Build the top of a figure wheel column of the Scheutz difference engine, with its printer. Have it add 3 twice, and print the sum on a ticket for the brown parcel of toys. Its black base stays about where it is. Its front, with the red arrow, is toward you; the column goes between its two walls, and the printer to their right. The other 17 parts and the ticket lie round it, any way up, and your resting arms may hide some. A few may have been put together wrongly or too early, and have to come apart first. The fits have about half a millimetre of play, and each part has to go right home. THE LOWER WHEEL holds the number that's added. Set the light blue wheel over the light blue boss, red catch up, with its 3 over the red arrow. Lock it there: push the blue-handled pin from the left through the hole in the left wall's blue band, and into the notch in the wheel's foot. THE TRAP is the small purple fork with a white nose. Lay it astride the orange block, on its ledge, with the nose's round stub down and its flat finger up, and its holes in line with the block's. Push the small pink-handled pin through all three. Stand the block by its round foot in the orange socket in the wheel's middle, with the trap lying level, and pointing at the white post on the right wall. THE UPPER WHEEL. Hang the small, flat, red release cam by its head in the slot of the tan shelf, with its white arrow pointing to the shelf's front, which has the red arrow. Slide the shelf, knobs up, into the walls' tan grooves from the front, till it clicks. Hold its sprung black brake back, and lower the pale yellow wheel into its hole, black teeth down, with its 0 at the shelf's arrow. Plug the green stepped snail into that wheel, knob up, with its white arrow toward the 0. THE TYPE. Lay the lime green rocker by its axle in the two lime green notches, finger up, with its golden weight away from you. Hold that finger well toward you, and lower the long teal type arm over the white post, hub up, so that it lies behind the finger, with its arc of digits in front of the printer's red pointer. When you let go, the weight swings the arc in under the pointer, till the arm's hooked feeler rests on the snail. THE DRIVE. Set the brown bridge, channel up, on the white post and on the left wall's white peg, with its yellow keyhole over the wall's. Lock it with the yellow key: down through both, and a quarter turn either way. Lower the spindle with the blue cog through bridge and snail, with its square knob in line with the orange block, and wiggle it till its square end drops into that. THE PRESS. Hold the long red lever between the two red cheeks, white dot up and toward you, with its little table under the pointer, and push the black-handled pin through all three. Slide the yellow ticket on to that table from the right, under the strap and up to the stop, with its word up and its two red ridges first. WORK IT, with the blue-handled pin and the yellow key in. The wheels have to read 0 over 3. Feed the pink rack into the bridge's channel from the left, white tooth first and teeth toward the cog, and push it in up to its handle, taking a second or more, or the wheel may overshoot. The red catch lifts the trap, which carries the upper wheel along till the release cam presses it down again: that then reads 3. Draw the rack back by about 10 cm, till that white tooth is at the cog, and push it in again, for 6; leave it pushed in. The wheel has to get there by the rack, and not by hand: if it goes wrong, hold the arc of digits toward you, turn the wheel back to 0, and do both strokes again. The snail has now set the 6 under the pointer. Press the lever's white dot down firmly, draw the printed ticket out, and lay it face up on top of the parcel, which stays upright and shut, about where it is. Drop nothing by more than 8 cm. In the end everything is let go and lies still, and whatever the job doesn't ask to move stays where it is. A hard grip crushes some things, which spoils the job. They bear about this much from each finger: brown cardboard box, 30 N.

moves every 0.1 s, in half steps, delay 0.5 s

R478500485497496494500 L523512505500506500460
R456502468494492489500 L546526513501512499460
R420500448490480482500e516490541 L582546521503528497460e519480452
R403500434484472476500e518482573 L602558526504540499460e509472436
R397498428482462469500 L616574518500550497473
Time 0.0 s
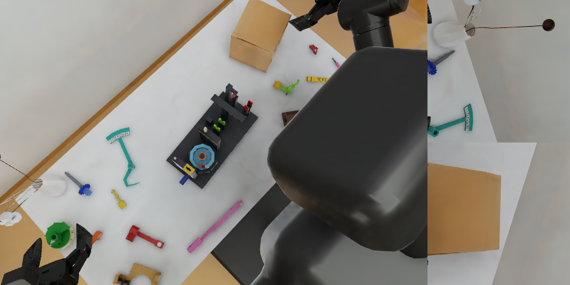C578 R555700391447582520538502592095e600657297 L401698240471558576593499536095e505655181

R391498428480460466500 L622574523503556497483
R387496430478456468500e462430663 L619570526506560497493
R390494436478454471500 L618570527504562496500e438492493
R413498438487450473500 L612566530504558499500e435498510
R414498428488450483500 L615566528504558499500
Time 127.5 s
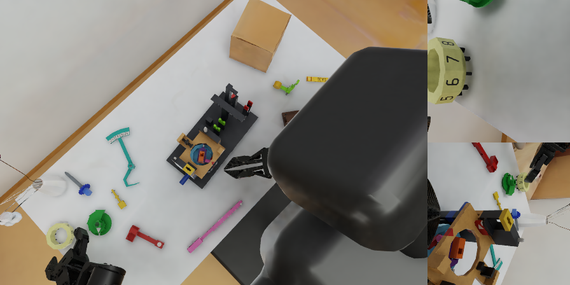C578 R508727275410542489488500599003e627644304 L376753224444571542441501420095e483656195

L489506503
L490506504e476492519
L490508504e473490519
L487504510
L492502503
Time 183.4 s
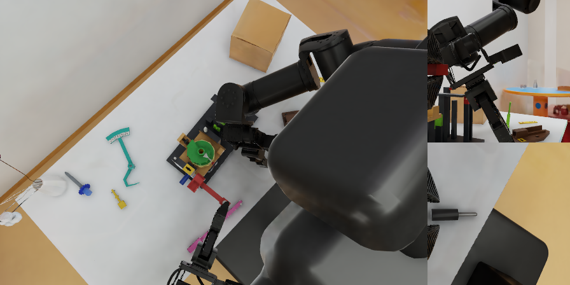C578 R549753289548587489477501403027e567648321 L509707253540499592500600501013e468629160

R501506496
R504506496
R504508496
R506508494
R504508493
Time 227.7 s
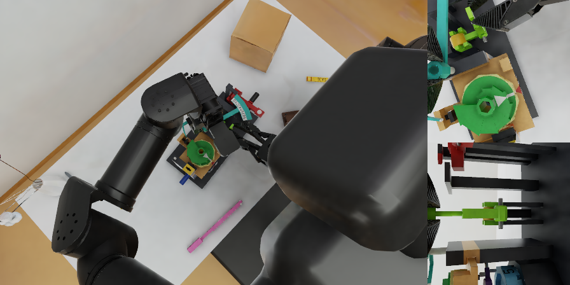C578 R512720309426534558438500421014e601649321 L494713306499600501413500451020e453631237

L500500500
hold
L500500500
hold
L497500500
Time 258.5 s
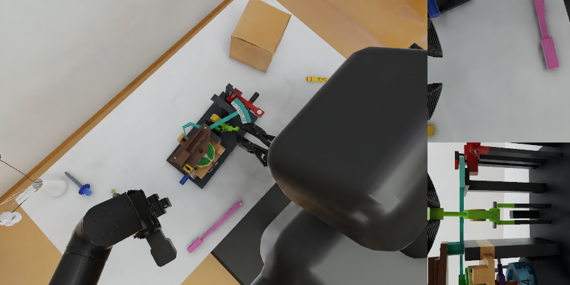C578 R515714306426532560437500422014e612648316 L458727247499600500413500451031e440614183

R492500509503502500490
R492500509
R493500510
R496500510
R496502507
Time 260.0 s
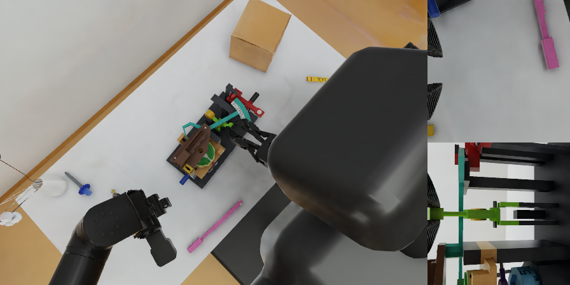C578 R511714309426531560437501422014e610648316 L458727247499600500413500451031e440614183

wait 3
R500500500499500499490
R501500499496498499490
R501504501
R501506501
R500508500499500496490
R500508500
R499508501497500497490
R499510501496500496490
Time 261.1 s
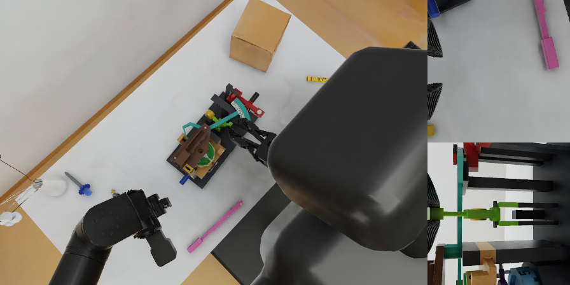C578 R511715309426532560437500422014e610648317 L458727247499600500413500451031e440614183

R497508503496500496490
R497506500496500496490
R499504501
hold
hold
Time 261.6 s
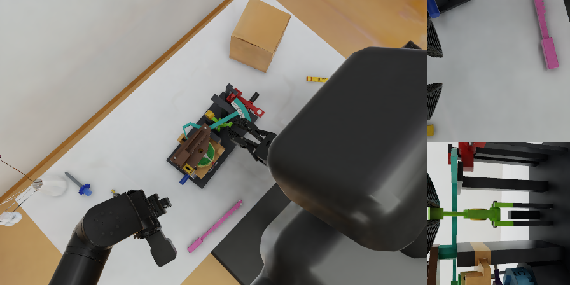C578 R510717310427535559437500422014e610648317 L458727247499600500413500451031e440614183

R500500500
hold
hold
hold
hold
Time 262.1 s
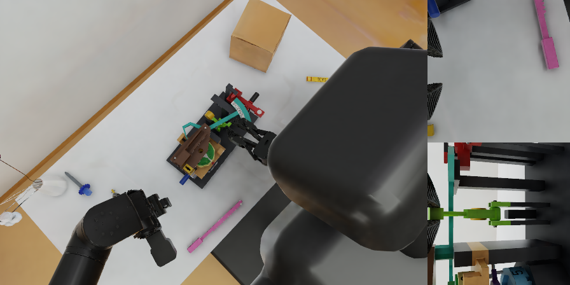C578 R510717310428536559437500422014e610648318 L458727247499600500413500451031e440614183

R500500500501500501514 L476508505500500500492
R500500500501500501512 L452516512501498501492
R510496493500500500509 L414526523503496503494
R518492484 L396532527503494503500
R531490477 L376534531504492504500
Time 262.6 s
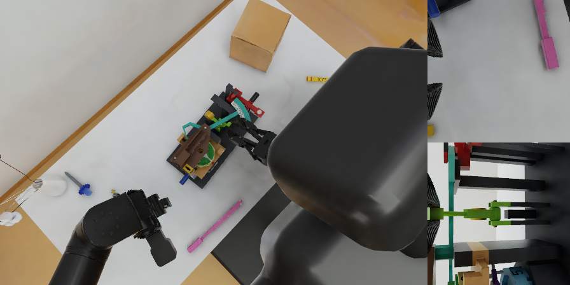C578 R510717310428537559437500422014e610648318 L458727247499600500413500451031e440615184

R536488471 L373538533506492506500
R525496480 L376540531504492504500
R511502491 L389540529503494503500
R504502499 L425546517e509532554
R504502499 L468552508e516536541
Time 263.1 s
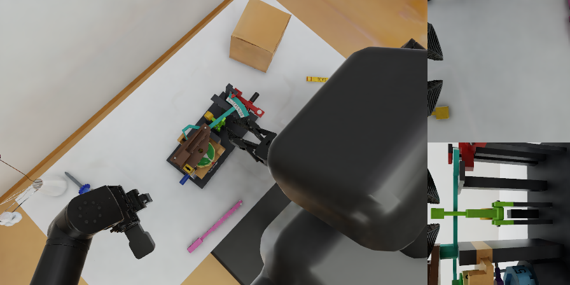C578 R512715308427536559437500422024e611648318 L438735252499600503414501449024e439616191

R504502499 L499538499
R504502499 L500514497
hold
hold
hold
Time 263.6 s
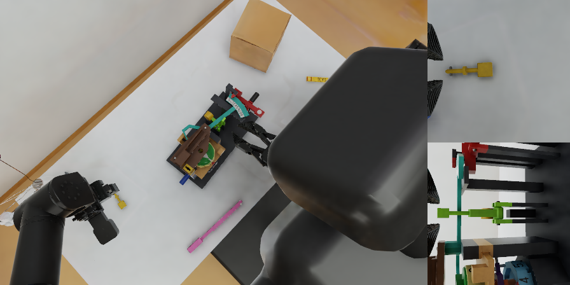C578 R515714306427536558437500422024e613647317 L416746259496600506416500446024e439621203

hold
L497516500500496500500
L496532501501494501500
L501526499
L504524496499498499500
L500524500
L500524500500496500500
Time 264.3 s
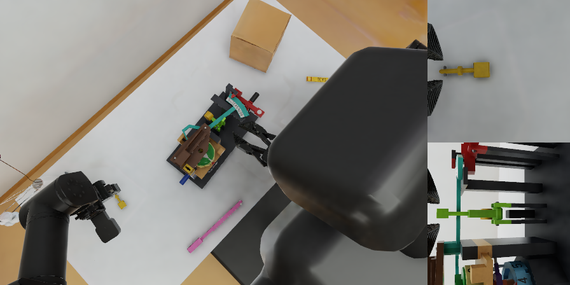C578 R515714306428536559437500422024e613647317 L415748259496600506417500444024e440624206

L500520497
L500516497
L500514500
L501514499
L501514499
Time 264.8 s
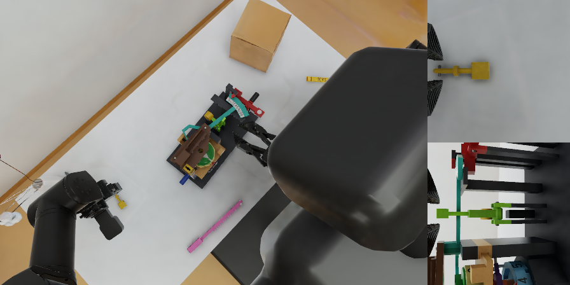C578 R515714306428536559437500422024e613647317 L415755260496600506419500442024e442627210

L500514497
L501510499
L503506497500500500477
L501502499500500500477
L500500497499500499485
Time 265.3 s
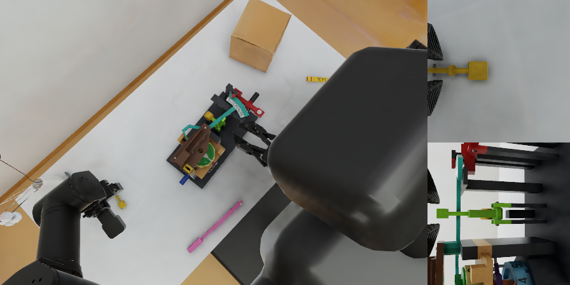C578 R515714306428536559437500422024e613647317 L415758260496600506419501441024e444629212

L500500497499500499495
L500500497499500501495
L500500500500500500495
hold
hold
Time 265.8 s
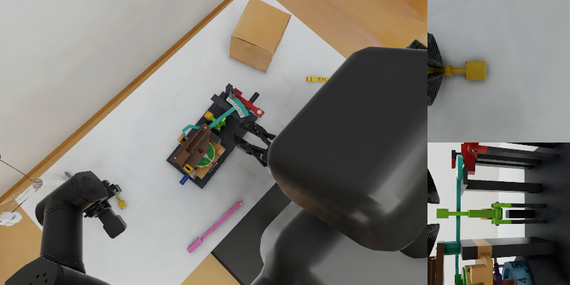C578 R515714306428536559437500422024e613647317 L415759260496600506419501441006e444630214

hold
hold
R519490518489498497500 L501474499
R536482535476494493500 L501448499
R553472557462488488500 L534444477501486493495
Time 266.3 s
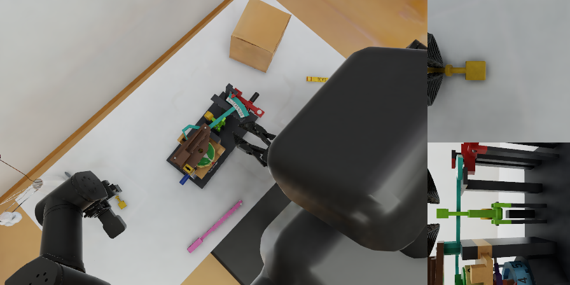C578 R515714306428536559437500422024e615645319 L415759260497600506419501441006e444629212

R561464567449484484500 L571454452500472486495
R560460527445482483500 L602472432495460476495
R553460479443482481500 L615478438497452472495
R541468443440480481500 L620478462495446470495
R527472437440482481500 L624478478494444469495
R519474432442482483500 L622478501495442468495
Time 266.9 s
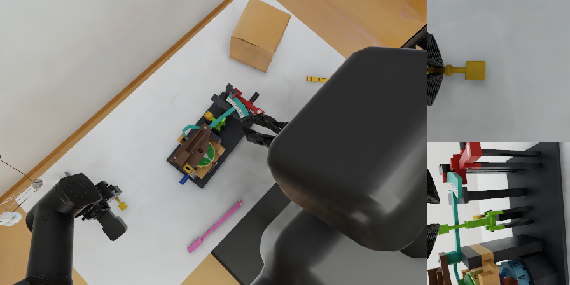C578 R525711312428558537443480420024e624630331 L422750254500600505426503433006e442625202

R511472430442480486500 L615478505495442468495e529510450
R508484419445482485500 L612478513494442469495e530510451
R501494415449484487500 L613478515494442466495
R480518431470490493500 L612476516495442468495
R461536463493496502500 L608476515494442469495
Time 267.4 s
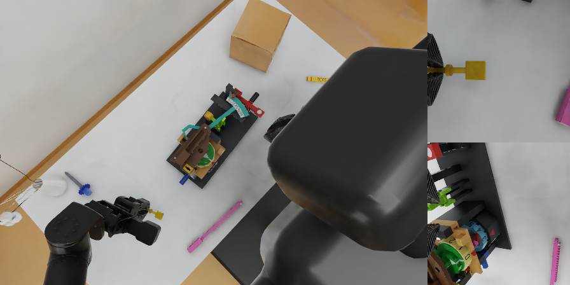C578 R538705292441578477450443435024e632605343 L455742248528596508477515404006e446624182

R473522476 L616474515495444468495
R493506487e498518493 L618474519495442468495
Re507506493 L625472517492444468495
R499498496 L629470519492446468495
R499498496 L629470522497452472495e555526469
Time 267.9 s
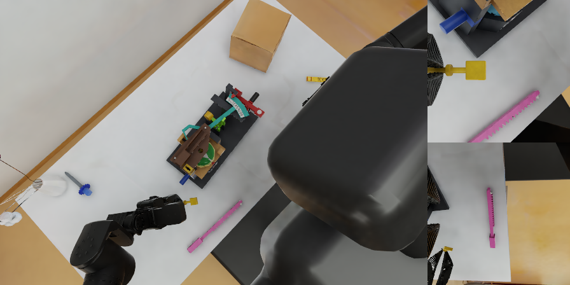C578 R536708277450572451450430449024e628607345 L480737253545586523530509405006e452625172

R497498497 L625472520497458475495e563532469
L604476514497470480495
L578480511498480487495
L537488508500490494495
L516494501
